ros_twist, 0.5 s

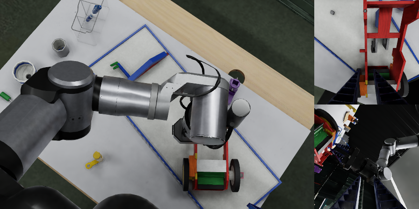R 268 -155 228, 5 100 3, -60 1 80, 29. L 349 25 105, 0 0 -100, 58 -81 0, 30. Camera 146 -2 1197, 19 14 -97, 59 -81 0

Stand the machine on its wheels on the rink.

right_twist: {linear: {x: 0.000, y: 0.000, z: 0.000}, angular: {x: 0.00, y: 0.00, z: 0.00}}
right_gripper: {position: 0.030}
left_twist: {linear: {x: -0.001, y: 0.000, z: -0.029}, angular: {x: 0.00, y: 0.00, z: 0.00}}
left_gripper: {position: 0.030}
